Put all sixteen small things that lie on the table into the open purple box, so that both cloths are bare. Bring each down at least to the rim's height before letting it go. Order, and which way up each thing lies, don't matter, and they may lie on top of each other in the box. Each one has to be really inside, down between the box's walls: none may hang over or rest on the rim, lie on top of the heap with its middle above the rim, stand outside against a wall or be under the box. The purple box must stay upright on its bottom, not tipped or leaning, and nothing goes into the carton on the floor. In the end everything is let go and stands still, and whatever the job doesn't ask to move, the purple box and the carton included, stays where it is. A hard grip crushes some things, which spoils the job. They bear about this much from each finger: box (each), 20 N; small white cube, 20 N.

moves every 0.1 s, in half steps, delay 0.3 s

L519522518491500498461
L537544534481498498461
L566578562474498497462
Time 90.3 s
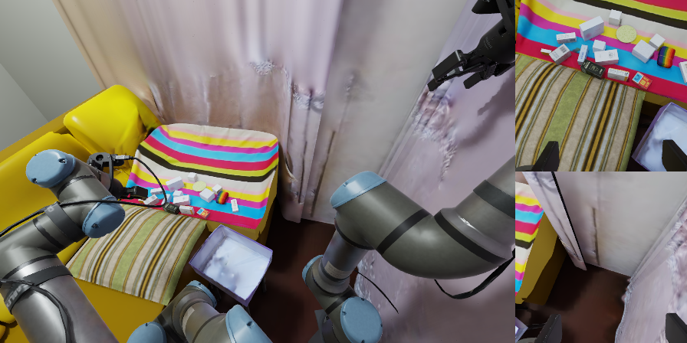C545 R616565382496588548600500509088 L395642360494588547600502509087

L580592576474496497478
L594606587475494496493
L593608586475494496500
L592608587475494496500
L592606587475494496500
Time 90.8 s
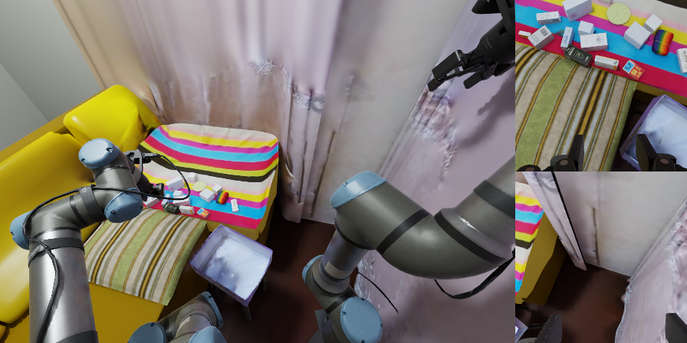C545 R616565382496588548600500509088 L409658374496595530599501511049

L593604589475492496500
L593604586475492496500
L592606587475494496500
L591608585475494496500
L590612583485494496500
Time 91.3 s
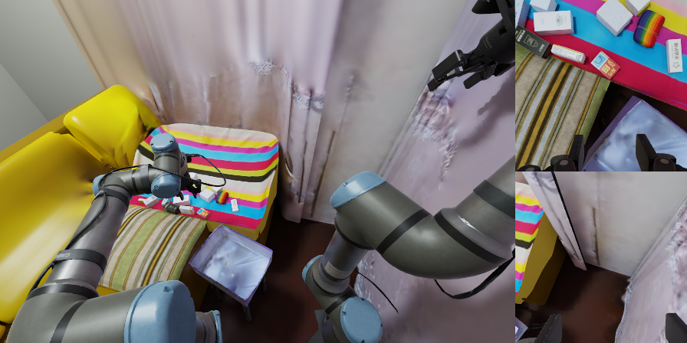C545 R616565382496588548600500509088 L428681392498599512599500516049

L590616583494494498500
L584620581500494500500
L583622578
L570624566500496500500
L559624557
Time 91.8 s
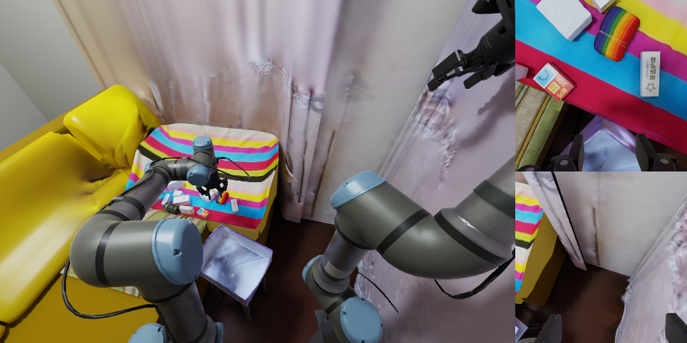C545 R616565382496588548600500509088 L449706411500600500598500521049

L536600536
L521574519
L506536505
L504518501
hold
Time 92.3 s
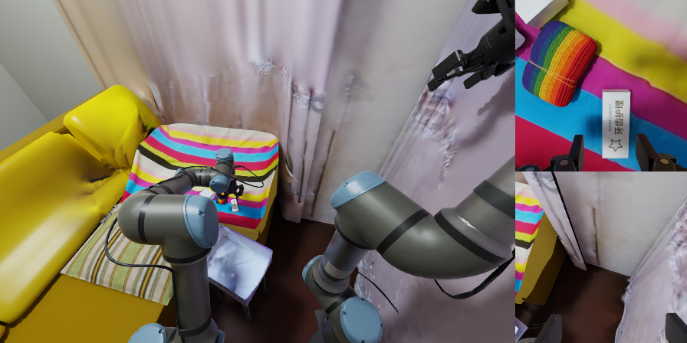C545 R616565382496588548600500509088 L462732424500600500597500523049

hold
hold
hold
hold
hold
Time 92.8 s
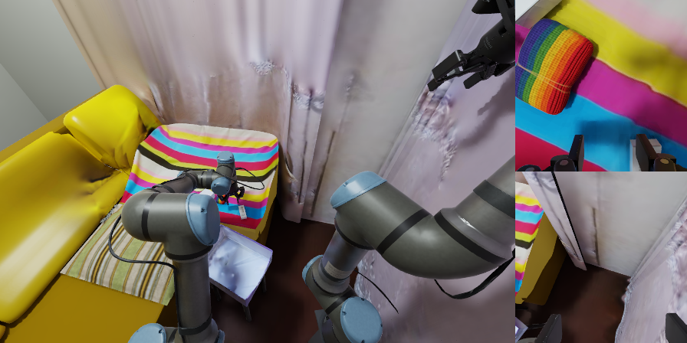C545 R616565382496588548600500509088 L463735425500600500597500523049

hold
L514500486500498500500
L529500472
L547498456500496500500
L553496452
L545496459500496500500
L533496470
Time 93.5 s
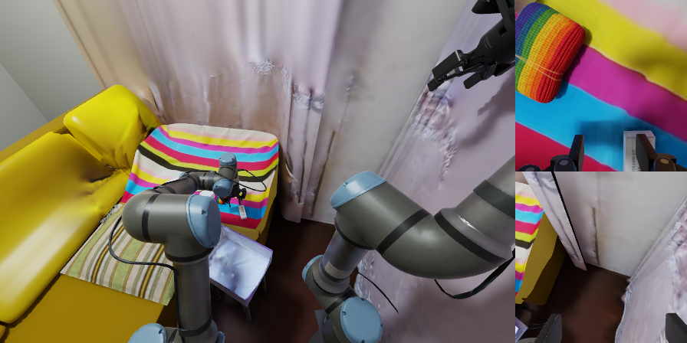C545 R616565382496588548600500509088 L466736421500600500597500524049

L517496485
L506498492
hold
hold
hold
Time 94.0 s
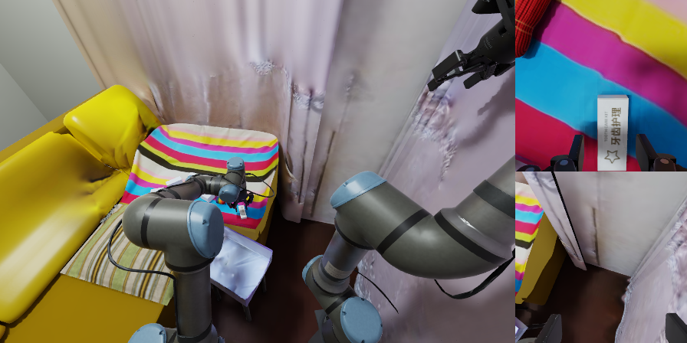C545 R616565382496588548600500509088 L474736414500600499597500526049

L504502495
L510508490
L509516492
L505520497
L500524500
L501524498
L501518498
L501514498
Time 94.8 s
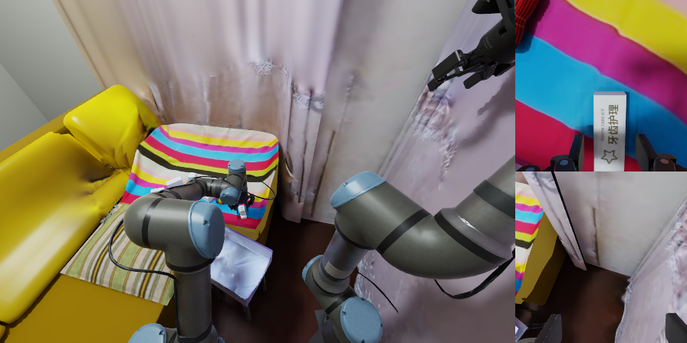C545 R616565382496588548600500509088 L476738413500600500597500526049

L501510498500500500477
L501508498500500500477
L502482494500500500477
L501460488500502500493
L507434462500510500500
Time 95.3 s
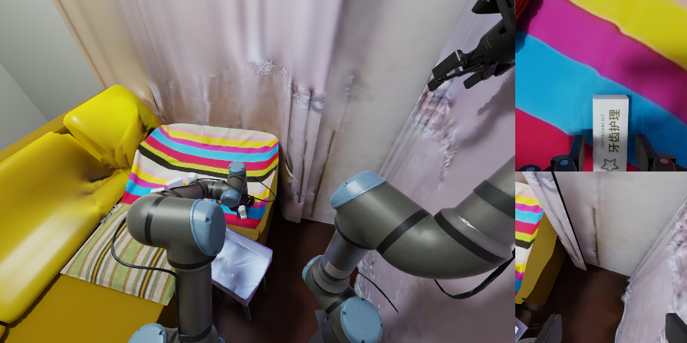C545 R616565382496588548600500509088 L476741413500600500597500526040

L514426440500520500500
L511450450500516500500
L506480479500506500500
hold
hold
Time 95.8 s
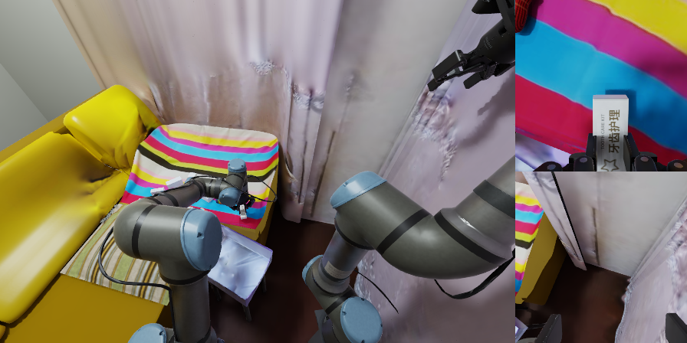C545 R616565382496588548600500509088 L477730406500600500598500519025

L508488458500518500500
L517476417500536500500
L529472370500560500500
L531478357500568500500
L533496348500570500500
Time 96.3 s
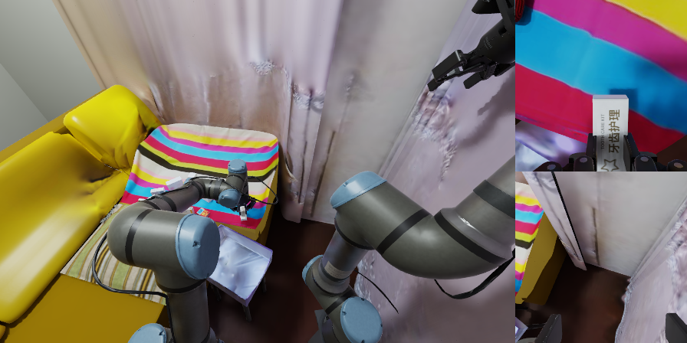C545 R616565382496588548600500509088 L478728401500600500599500512025

L532508352502566501500
L527542381502548501500
L522564408500532500500
L510604452500514500500
L504628475500506500500
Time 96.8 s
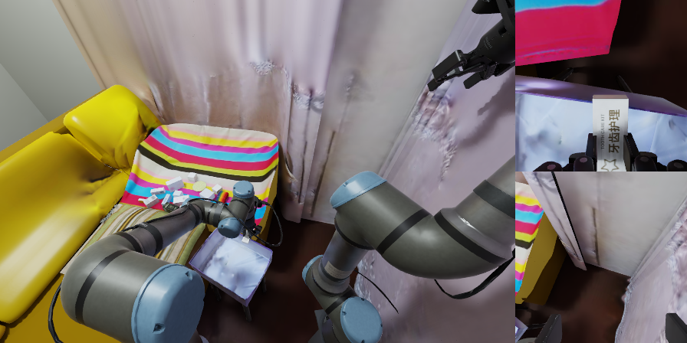C545 R616565382496588548600500509088 L486727368500600500592500461025

L499642494
L500638497
L501606498
L500578497
L498536499
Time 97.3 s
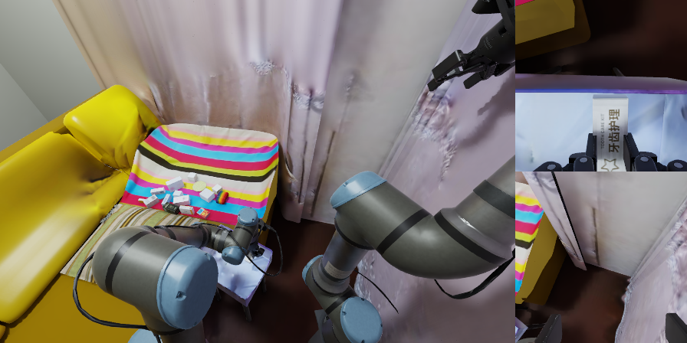C545 R616565382496588548600500509088 L488752359500600501588500452025

L498516499
hold
hold
L500498500500500500512
L500496500500500500512
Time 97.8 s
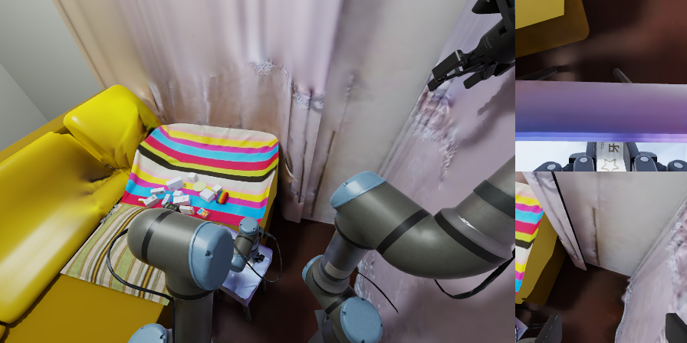C545 R616565382496588548600500509088 L488765359500600500588500452025

L498468503500500500512
L495440503
L482408516500492500500
L469398526500486500500
L449400546500474500500
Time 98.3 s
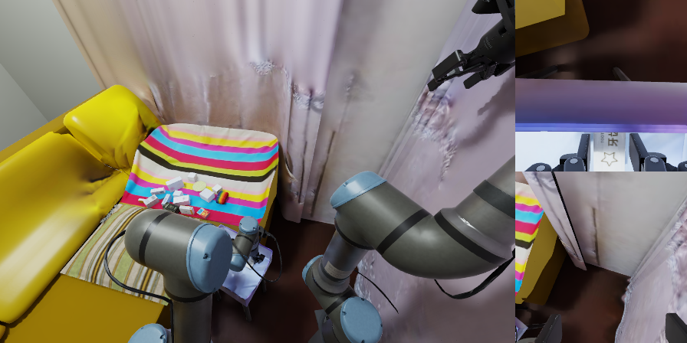C545 R616565382496588548600500509088 L487762359500600500588500452037

L435410556500466500500
L415428573500446500521
L403438584500434500521
L391456593500418500521
L389466596501412498508
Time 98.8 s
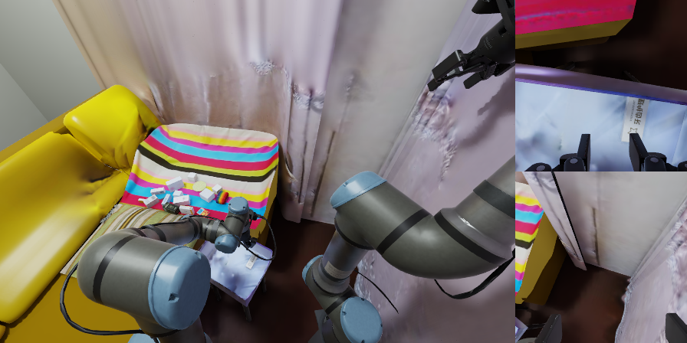C545 R616565382496588548600500509088 L477741368500600500595500469037

L385478598500406500500
L383486597500406500500
L382492598500410500500
L383496597500414500500
L393502591500428500500
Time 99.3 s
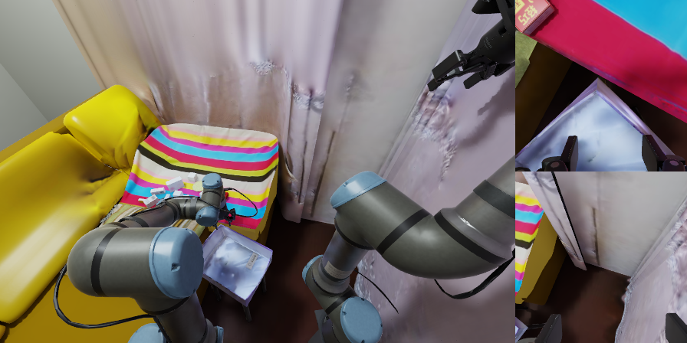C545 R616565382496588548600500509088 L452731389500600500594500535058

L402510583500440500500
L430520557500464500500
L455528538498478499500
L482520516498492499500
L491510508
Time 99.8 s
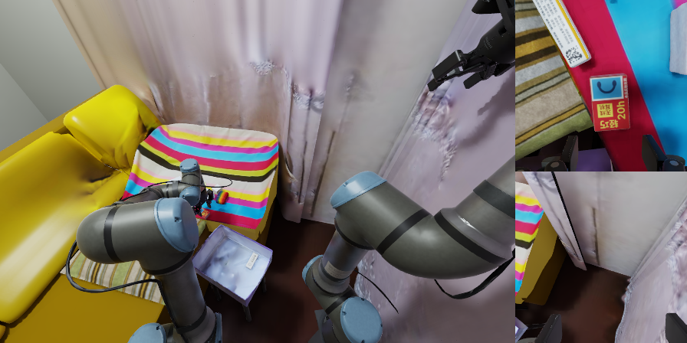C545 R616565382496588548600500509088 L427731410500600500558500582058

hold
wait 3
L504512498500502500500
L507524498
L507532498
L504534501
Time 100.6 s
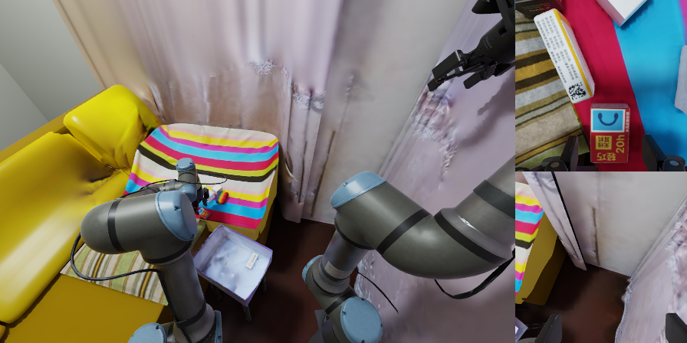C545 R616565382496588548600500509088 L423735413500600500553500585058

L503526500
L503520500
L501510498500502500477
L501506498500502500477
L507484491500502500477
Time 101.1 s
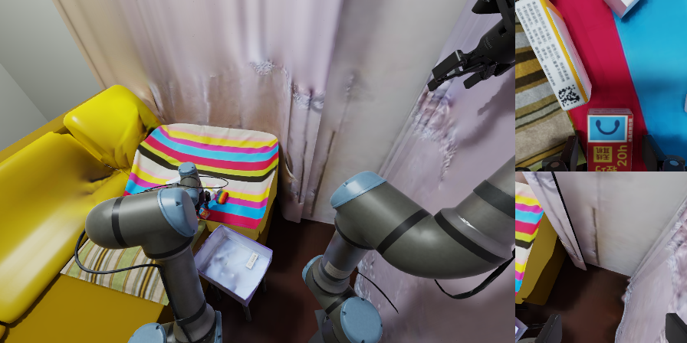C545 R616565382496588548600500509088 L424741413500600500553500585058

L514464483500500500493
L539454454
L556460432
L545478446
L517490478
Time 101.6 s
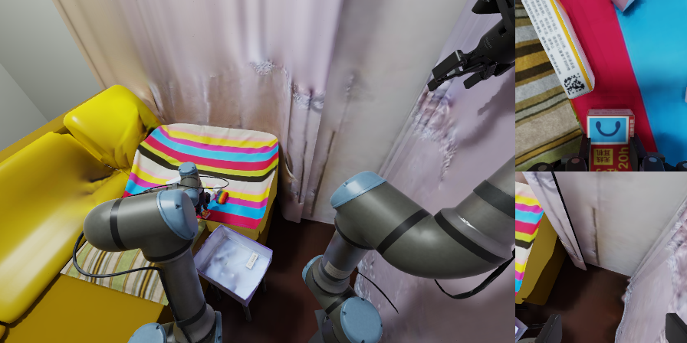C545 R616565382496588548600500509088 L425738411500600500554500584035

hold
hold
L528496464
L557492428500498500500
L587492390
L594498381502496501500
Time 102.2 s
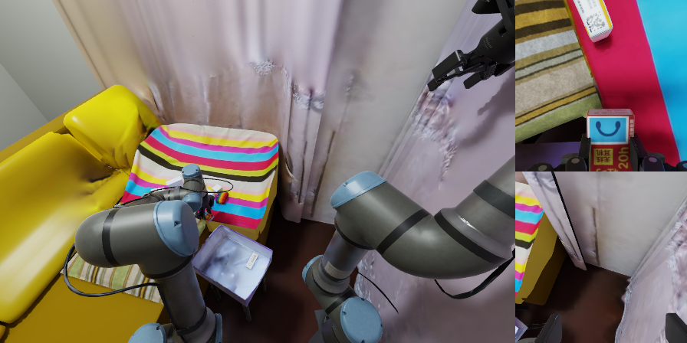C545 R616565382496588548600500509088 L432734403500600500554500584035

L600504373500496500500
L602508374
L600516373500496500500
L599522374
L595536379502496501500
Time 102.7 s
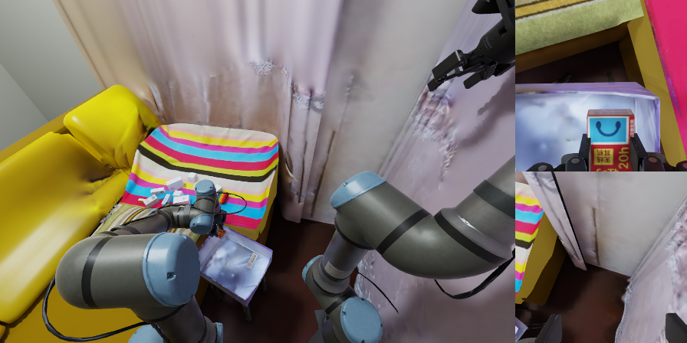C545 R616565382496588548600500509088 L454734374500600499551500586035

L593546382
L582566396500496500500
L571576410
L551592436
L537598450
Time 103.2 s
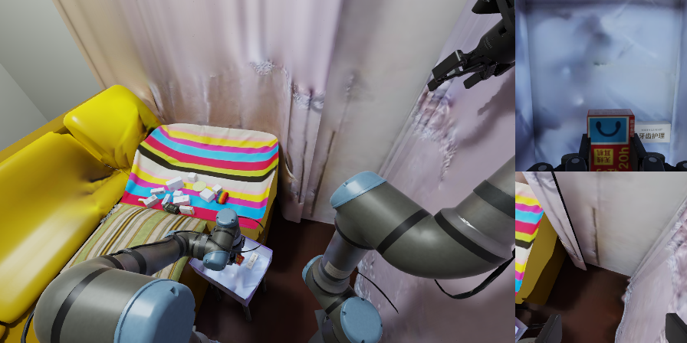C545 R616565382496588548600500509088 L474742349500600500549500587035

L518588474
L510568485
L502536497
L502514497
hold
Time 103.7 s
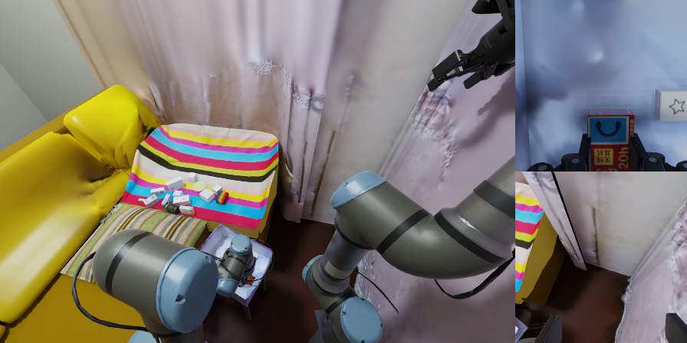C545 R616565382496588548600500509088 L483762337500600500548500588035

hold
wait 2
L500498500500500500512
L500496500500500500512
L491472508500500500512
L484448518
